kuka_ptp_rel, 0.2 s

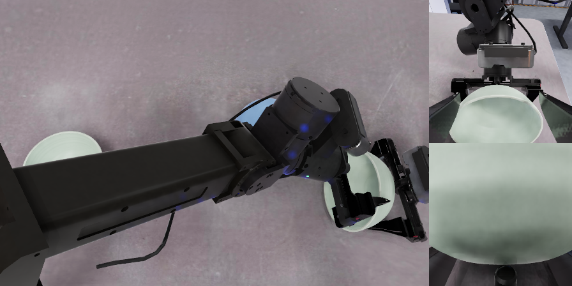R joints -11 120 69 -58 -49 -117, 310 -233 14, -9 79 -61, 99 10 -1, 89. L joints -52 122 90 1 28 16, 305 -209 138, 8 -88 -46, -99 -11 3, 89. Camera 79 4 604, 49 3 -87, 5 -100 0

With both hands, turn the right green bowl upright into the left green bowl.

R: GRIP(88.4)
L: PTP_REL {A1 0.06, A2 -0.05, A3 -0.06, A4 0.11, A5 0.24, A6 0.09}
